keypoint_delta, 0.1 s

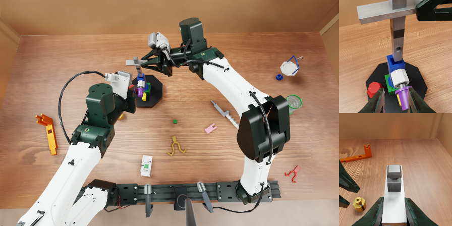R -86 541 364, -96 28 1, 0 -1 100, 20. L -138 584 292, 26 50 82, 96 -1 -29, 24. Camera 785, -1 95 32, 100 1 0

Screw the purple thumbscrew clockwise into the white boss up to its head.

R500504500500500514500499489 L500500500496500501504500499
